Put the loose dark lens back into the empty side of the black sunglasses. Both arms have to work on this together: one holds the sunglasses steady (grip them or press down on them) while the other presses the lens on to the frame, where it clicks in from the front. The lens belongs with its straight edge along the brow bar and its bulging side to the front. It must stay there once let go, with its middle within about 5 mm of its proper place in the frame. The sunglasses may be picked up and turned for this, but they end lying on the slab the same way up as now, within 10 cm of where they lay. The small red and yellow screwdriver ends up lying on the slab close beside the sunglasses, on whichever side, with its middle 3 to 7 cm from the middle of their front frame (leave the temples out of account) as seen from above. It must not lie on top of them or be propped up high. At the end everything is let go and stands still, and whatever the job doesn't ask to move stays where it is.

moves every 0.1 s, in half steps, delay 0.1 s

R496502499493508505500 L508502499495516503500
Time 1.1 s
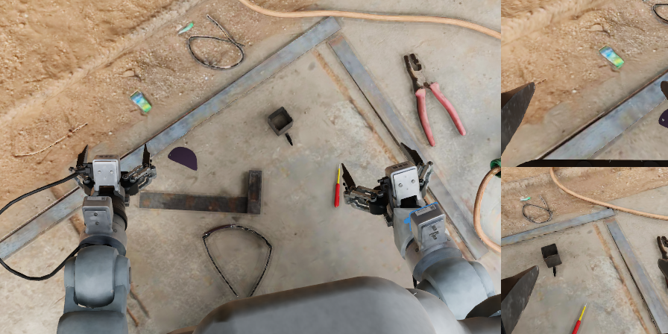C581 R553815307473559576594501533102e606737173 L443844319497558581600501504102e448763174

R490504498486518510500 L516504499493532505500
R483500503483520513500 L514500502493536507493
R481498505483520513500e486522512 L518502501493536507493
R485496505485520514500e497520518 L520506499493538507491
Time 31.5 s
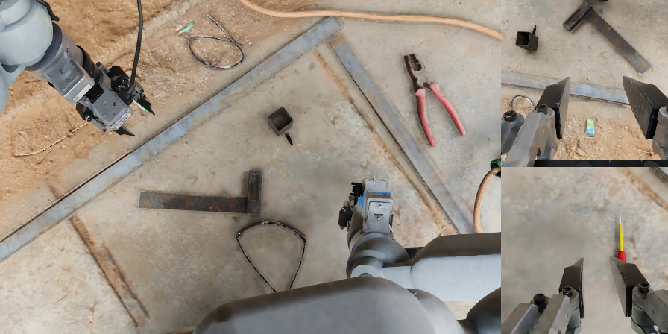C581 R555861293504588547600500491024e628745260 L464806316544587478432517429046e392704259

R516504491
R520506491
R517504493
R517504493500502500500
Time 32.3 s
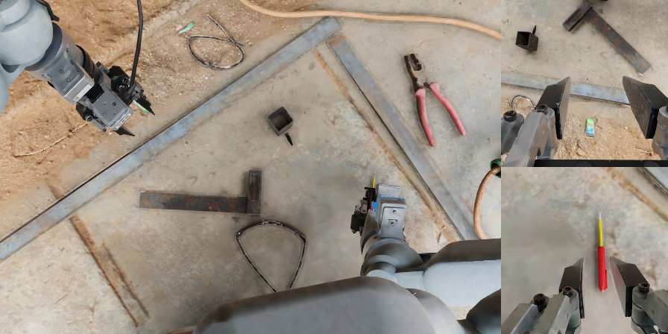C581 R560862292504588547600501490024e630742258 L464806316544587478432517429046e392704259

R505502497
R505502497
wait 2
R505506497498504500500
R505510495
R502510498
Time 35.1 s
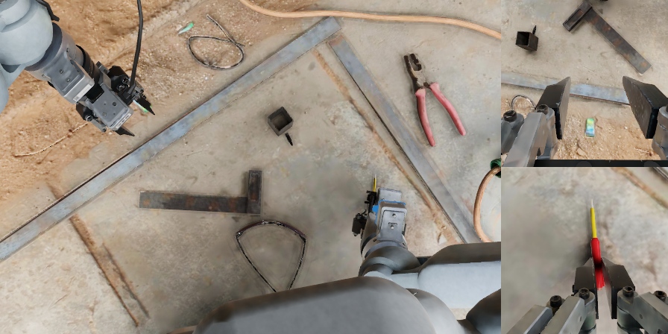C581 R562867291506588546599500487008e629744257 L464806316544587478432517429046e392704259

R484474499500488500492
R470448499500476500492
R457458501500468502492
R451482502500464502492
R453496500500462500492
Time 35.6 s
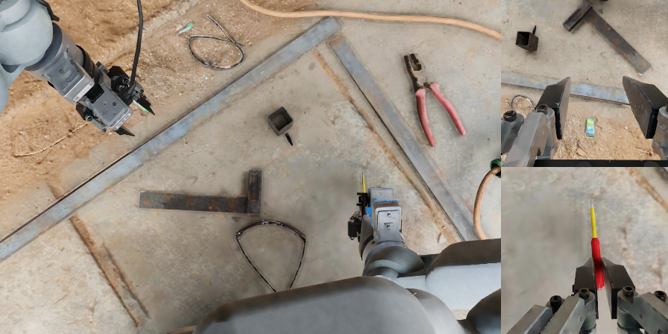C581 R556861290498589546600499505008e631741259 L464806316544587478432517429046e392704259

R455496502502462500492
R455496502502464500492
R457498501500464500492
R455498500500462500492
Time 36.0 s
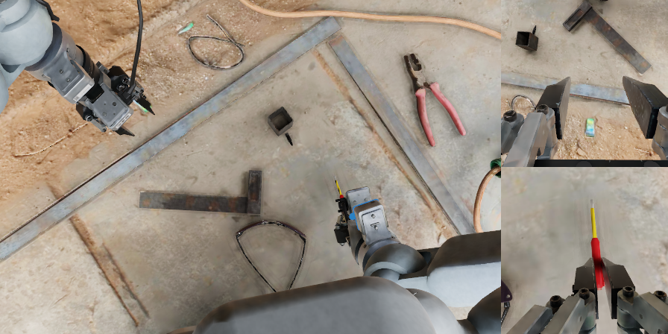C581 R547861289485589544595500533008e630740263 L464806316544587478432517429046e392704259

R457496503502462500492
R457498505502464500492
R457498503500464500492
R455498504500462500492
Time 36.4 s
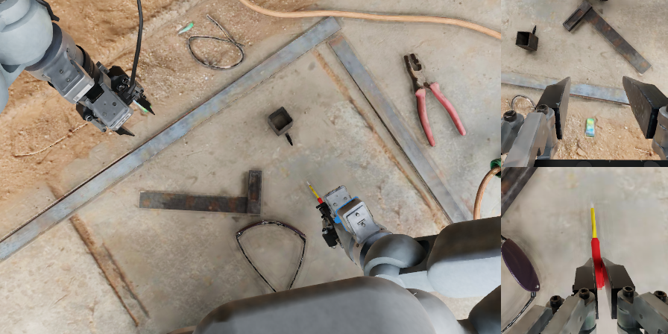C581 R538860288473589538582500557008e629739268 L464806316544587478432517429046e392704259

R457496505502462500492
R457498505502464500492
R461502503502468500492
R475500506502480500492
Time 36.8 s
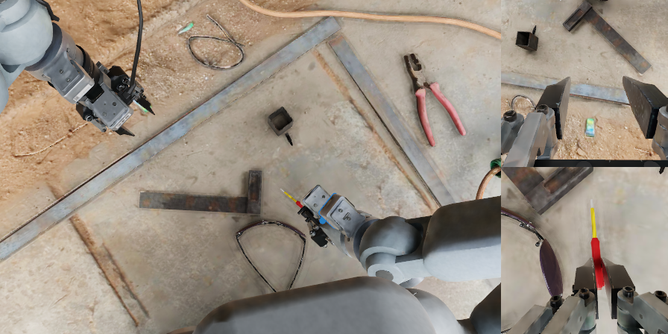C581 R529860288464589529563501577008e627737273 L464806316544587478432517429046e392704259

R487510506500488498492
R489516504500492498492
R491516505502494500492
R495516503502494500492
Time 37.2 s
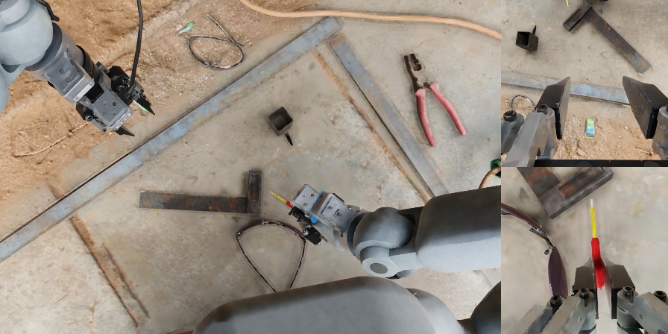C581 R526862288462589526556500583008e624738276 L464806316544587478432517429046e392704259

R495514503500494500492
R493512503
R493512505502494500492
R493510503
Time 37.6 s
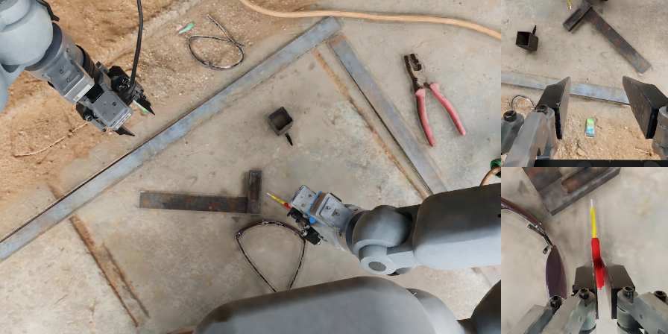C581 R525865288461589525553500585008e622739277 L464806316544587478432517429046e392704259

R497504504
R497500504
R497498504
R497498504
R497498504
R497498504
R497498504
hold
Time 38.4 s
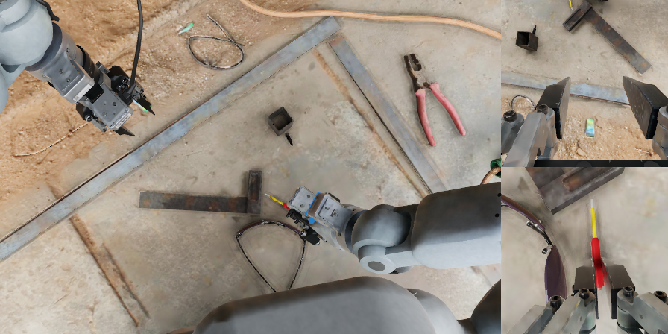C581 R524866288460589524552500585008e622740277 L464806316544587478432517429046e392704259

hold
R500500500500500500514
R500500500500500500512
R500500500500500500510
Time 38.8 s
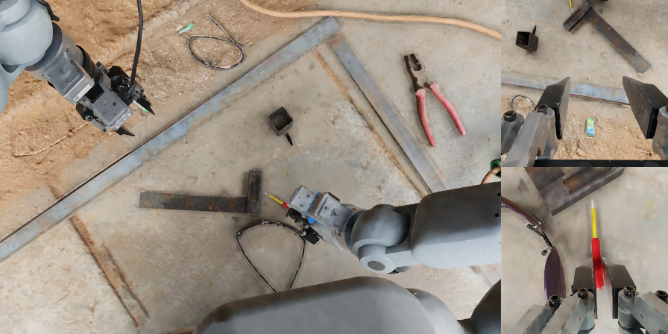C581 R524866289460588524552500585013e622740277 L464806316544587478432517429046e392704259

hold
hold
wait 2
R500486500
R500472500
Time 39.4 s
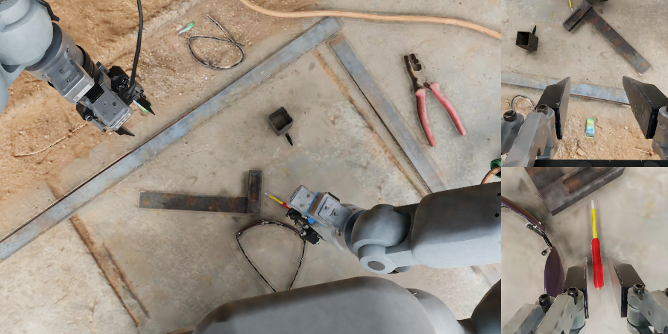C581 R524866289460588524552500585019e622739277 L464806316544587478432517429046e392704259

R500442500
R498420500
R494414501
R492418501
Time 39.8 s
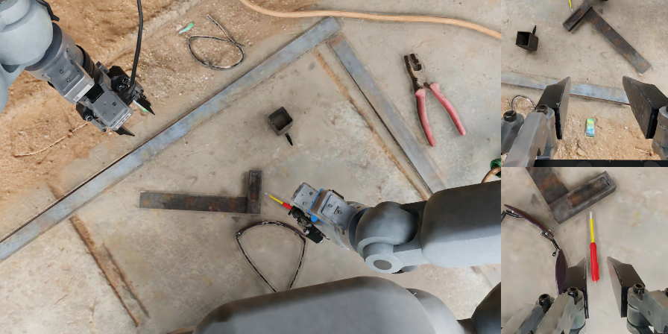C581 R525855288461589524552499585019e626734277 L464806316544587478432517429046e392704259

R494450501
R494480501
hold
hold
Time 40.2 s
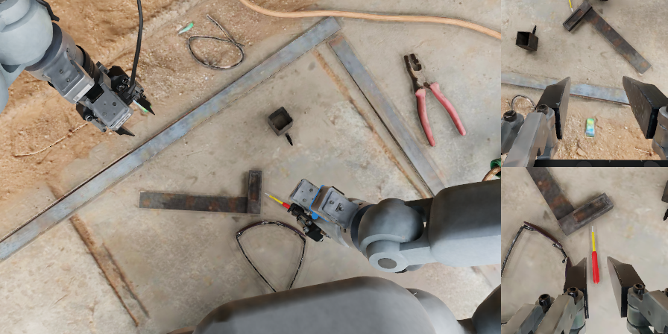C581 R524846288460588524552500586019e629730277 L464806316544587478432517429046e392704259

hold
hold
hold
hold
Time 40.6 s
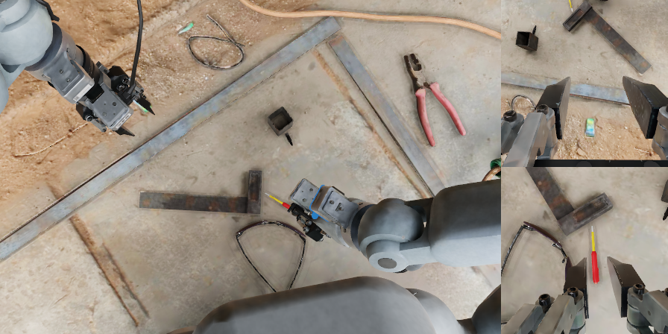C581 R524846288460588524552500585019e629730277 L464806316544587478432517429046e392704259

hold
hold
hold
hold
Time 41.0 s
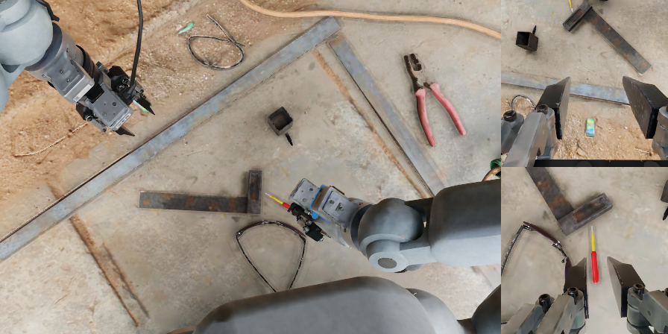C581 R524846289460588525552500585019e629730277 L464806316544587478432517429046e392704259

hold
hold
hold
hold
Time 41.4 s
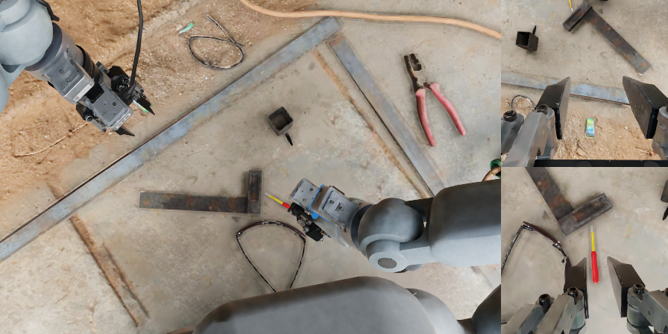C581 R524846289460588525552500585019e629730277 L464806316544587478432517429046e392704259

done
